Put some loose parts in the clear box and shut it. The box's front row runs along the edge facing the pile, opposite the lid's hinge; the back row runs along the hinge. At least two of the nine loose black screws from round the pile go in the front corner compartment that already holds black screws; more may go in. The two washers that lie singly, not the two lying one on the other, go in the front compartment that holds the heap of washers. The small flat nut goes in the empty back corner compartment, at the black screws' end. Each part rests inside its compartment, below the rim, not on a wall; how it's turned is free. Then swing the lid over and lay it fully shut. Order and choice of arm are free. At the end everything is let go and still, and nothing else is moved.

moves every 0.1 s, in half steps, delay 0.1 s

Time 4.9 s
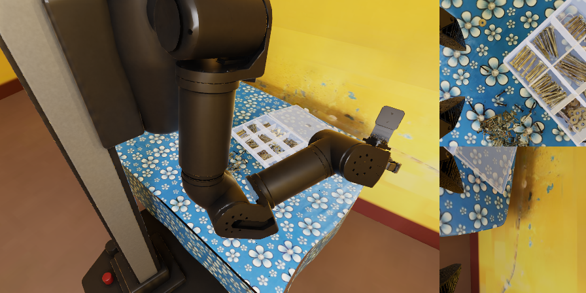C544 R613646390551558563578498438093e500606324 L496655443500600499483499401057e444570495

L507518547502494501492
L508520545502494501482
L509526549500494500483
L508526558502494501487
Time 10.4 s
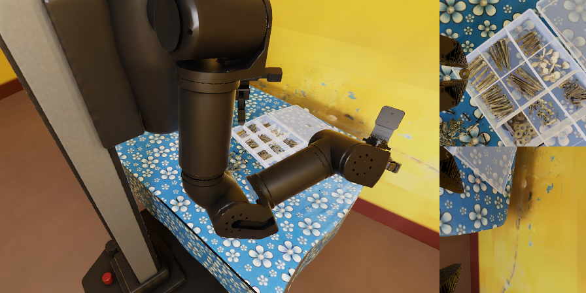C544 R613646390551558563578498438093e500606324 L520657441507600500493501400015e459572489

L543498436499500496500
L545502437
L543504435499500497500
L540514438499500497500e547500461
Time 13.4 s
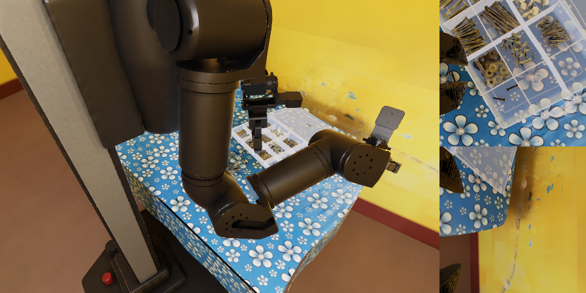C544 R613646390551558563578498438093e500606324 L529663412507600500503500400021e473579472

L425504479496486511500e474504521
L448504491499492508500
L449504489499492508505
L438504483499488510505
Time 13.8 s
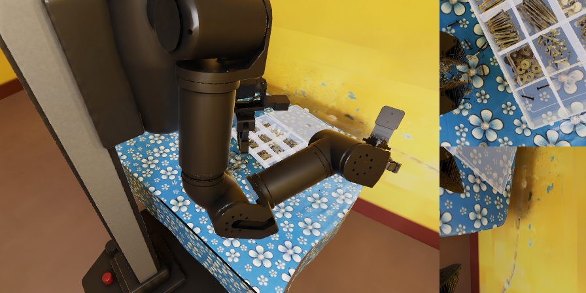C544 R613646390551558563578498438093e500606324 L517663409500600499512498401022e468581475

L423508478498486512500e480500516
L448506486499490508500e500484519
L450506491499494508500
L443506489499490510500
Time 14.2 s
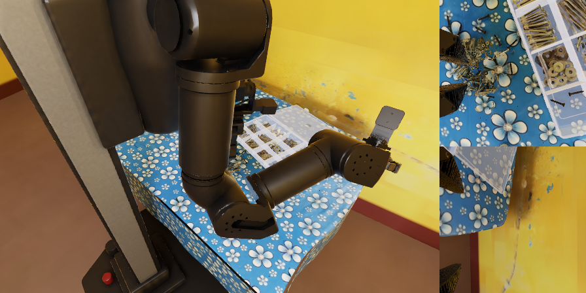C544 R613646390551558563578498438093e500606324 L505664405494600497520498402026e464582477

L434508484499488510500
L444506485499490508500e495492513
L469504492498496506500e516476514
L481504500501498504500
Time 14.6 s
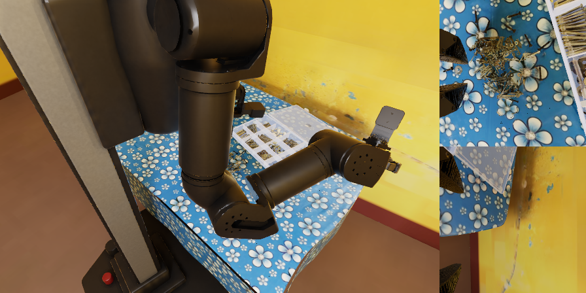C544 R613646390551558563578498438093e500606324 L494665402488599495528499404026e461583478

L480506497501494504500
L473506493500494506500
L476506496501494504500e514482507
L480504495499494504500e524474510
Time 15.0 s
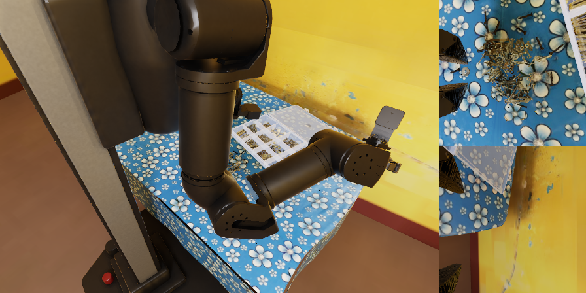C544 R613646390551558563578498438093e500606324 L490667402485599494532499405026e461582479

L485502499
L486504497501498503500
L487504495501496504500
L487504495e518484502
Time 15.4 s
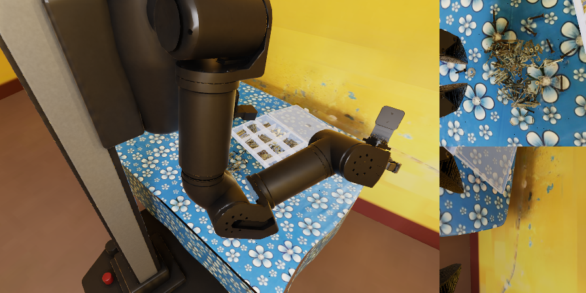C544 R613646390551558563578498438093e500606324 L487667401483598494535500406026e464579480

L492502497e520482505
hold
hold
hold
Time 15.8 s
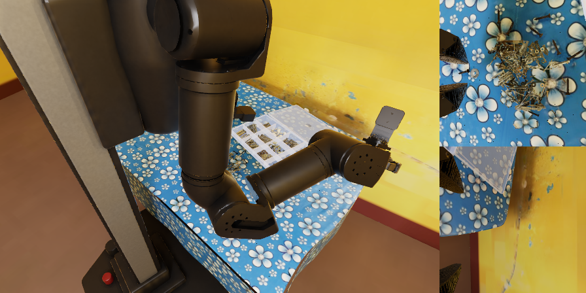C544 R613646390551558563578498438093e500606324 L486668401482598494536501407026e466577481

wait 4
L499516502
L499532504
L498532506
L497524503
L498514499e511492498
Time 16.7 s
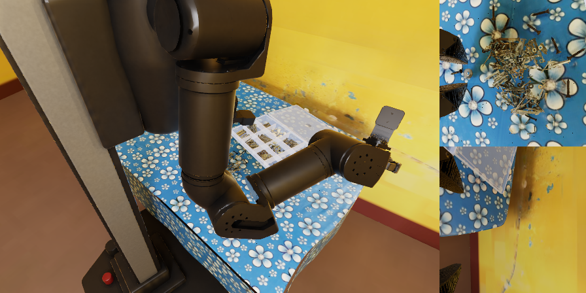C544 R613646390551558563578498438093e500606324 L486672401482598494536500407026e466578480

L498510499e515490499
L501504503500500500495
L501502504500498500495
L501502504500500500492
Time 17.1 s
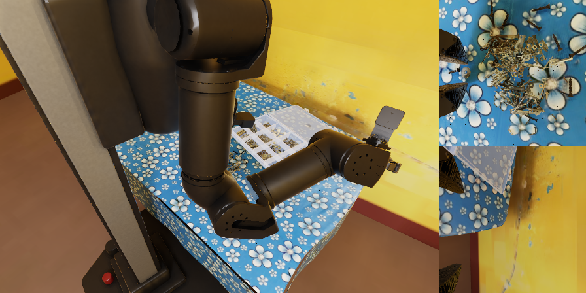C544 R613646390551558563578498438093e500606324 L486674401482598493536500407024e468577479

L499502504500500500492
L499502504502500501492
L499502502500500500492
L500494500500500500493
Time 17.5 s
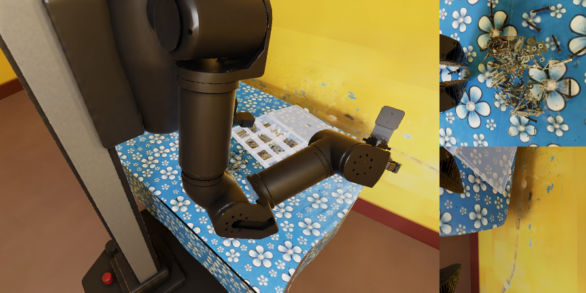C544 R613646390551558563578498438093e500606324 L486674401482598493536500407016e467577480

L500486500500500500494
L503466503500500500495
L509452505500498500495e514470515
L511466504500498500506e514476509
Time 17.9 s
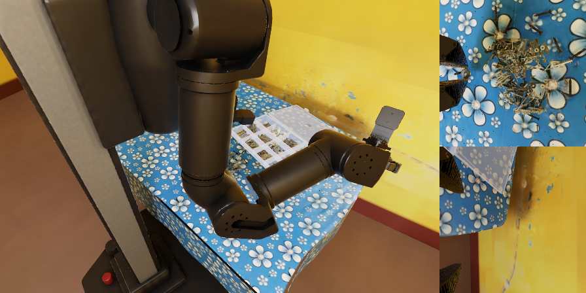C544 R613646390551558563578498438093e500606324 L486669401481598493536500407015e468576480

L508488503
hold
hold
L525484507502502494500
L551470513505502487500
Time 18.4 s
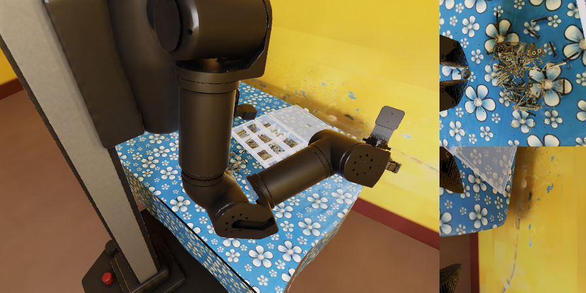C544 R613646390551558563578498438093e500606324 L488666402482598493536500407015e469573482

L545474511504500489500
L545482511503500492500
L558482516503500492500e528468497
L574478519504500489500e532462498
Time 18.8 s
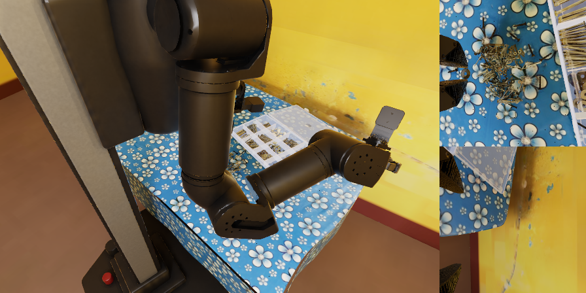C544 R613646390551558563578498438093e500606324 L496662404488599495536500407015e472569482

L575480521506500489500
L572486518503500491500
L574486519504500489500
L574490519504500489500
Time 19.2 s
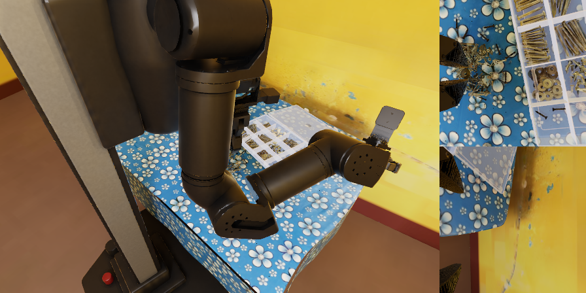C544 R613646390551558563578498438093e500606324 L511659408495600498536500407015e477563481

L576494518504500489500
L575498521504500489500
L571508520503500491500
L568516519505500491500
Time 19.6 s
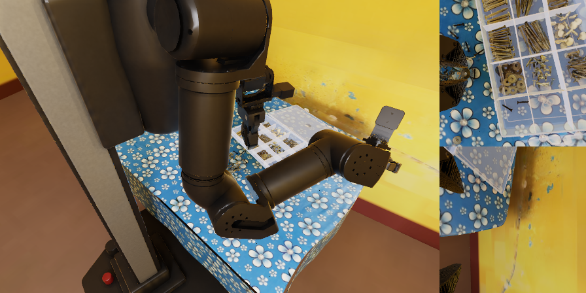C544 R613646390551558563578498438093e500606324 L525658412502600501536500407015e481561479

L560518516505500491500
L541514510502500494500e503516486
L523520508502500494500e493526489
L512528502
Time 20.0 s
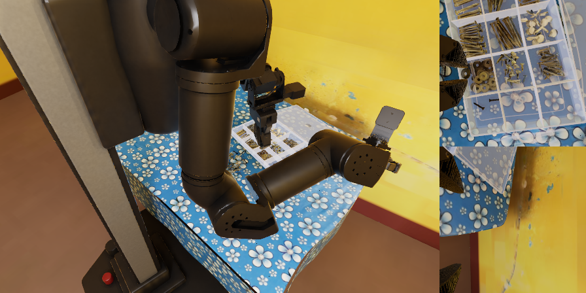C544 R613646390551558563578498438093e500606324 L536661415508600504535500406015e483562476

L508528503501498496500
L508522503
L504518499
L506516500501500498500e490524492
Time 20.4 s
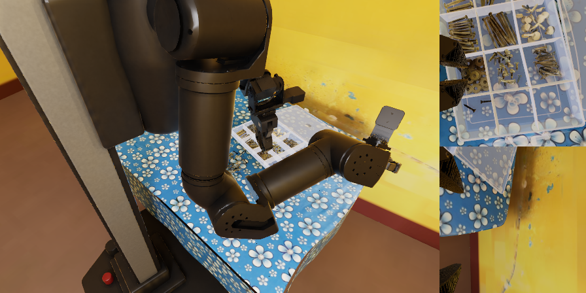C544 R613646390551558563578498438093e500606324 L538666415511599504536500407015e483565474

L506516500e487526494
L501516498501500498500
L503510503
L500508500500500500514
